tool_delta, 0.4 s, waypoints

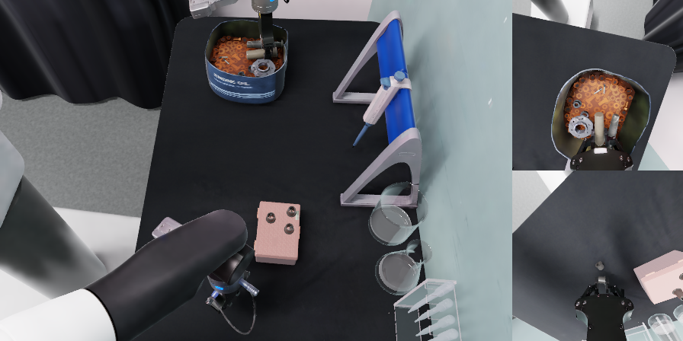R -48 840 190, 1 100 0, 60 0 80, 16. L 25 793 761, 5 100 0, -16 1 99, 21. Camera 888, 0 88 48, 100 0 0

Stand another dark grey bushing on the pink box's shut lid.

R500500500500500500484 L497500502500500500479
